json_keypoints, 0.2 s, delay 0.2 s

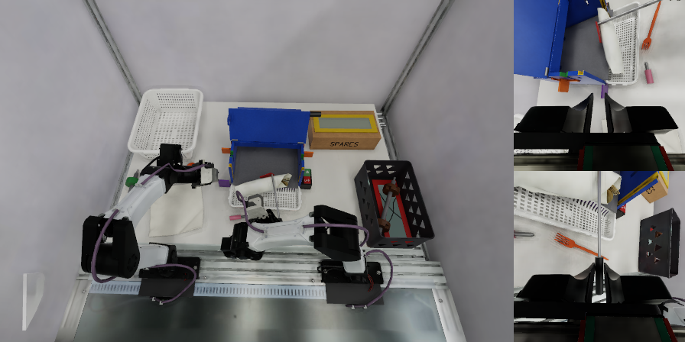R 137 -59 93, 78 -32 -53, 6 -81 58, 17. L 290 162 137, 27 -83 -48, -91 -6 -41, 20. Camera -171 2 960, 51 2 -86, 3 -100 0
{"right": {"points": [42.7, -19.9, 156.6, 135.7, -43.6, 82.3, 137.8, -73.5, 103.4]}, "left": {"points": [257.2, 261.4, 195.2, 271.6, 160.3, 129.0, 308.2, 162.7, 145.5]}}

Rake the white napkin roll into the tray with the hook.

{"right": {"points": [34.3, -24.2, 156.9, 123.2, -57.7, 83.0, 124.4, -74.0, 94.5]}, "left": {"points": [257.1, 261.3, 195.2, 271.6, 160.1, 129.2, 308.1, 162.5, 145.7]}}
